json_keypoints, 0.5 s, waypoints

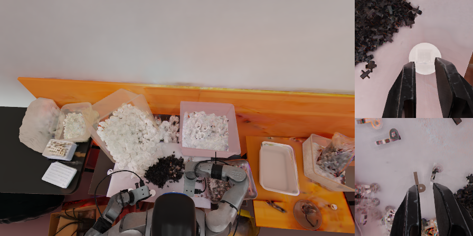R 180 -61 36, -18 1 -98, 9 100 -1, 12. L 119 132 18, 24 -65 -72, -93 -36 1, 15. Camera 50 12 1004, 45 0 -89, 5 -100 2
{"right": {"points": [201.9, -62.6, 153.5, 178.3, -77.0, 35.7, 181.2, -45.4, 35.5]}, "left": {"points": [90.2, 210.2, 104.5, 103.2, 125.9, 18.3, 135.8, 138.5, 18.0]}}

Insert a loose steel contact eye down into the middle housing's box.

{"right": {"points": [198.9, -65.4, 154.5, 187.7, -82.4, 35.2, 186.4, -51.3, 35.0]}, "left": {"points": [90.4, 210.1, 104.6, 110.3, 128.4, 18.4, 128.9, 135.6, 18.2]}}
